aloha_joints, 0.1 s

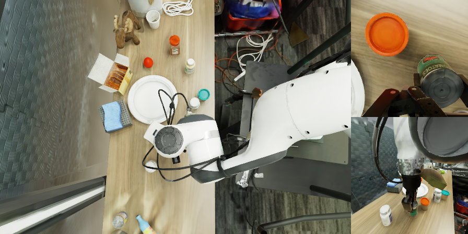R joints 36 14 -12 -128 3 140 -2, 497 219 71, -2 -2 -100, -40 92 -1, 43. Camera 473 254 932, 4 -17 -99, -98 -18 -1
[0.622, 0.246, -0.205, -2.227, 0.050, 2.446, -0.042, 0.52]

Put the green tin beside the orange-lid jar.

[0.620, 0.262, -0.195, -2.258, 0.071, 2.518, -0.051, 0.04]
